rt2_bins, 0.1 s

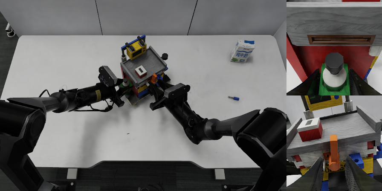R 361 -24 142, 81 57 -14, 55 -82 -18, 27. L 380 87 96, 50 -71 -49, -82 -58 0, 32. Camera -14 16 840, 43 1 -90, 2 -100 0

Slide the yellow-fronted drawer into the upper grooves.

0 129 129 128 128 128 128 189 128 128 128 128 128 128 255
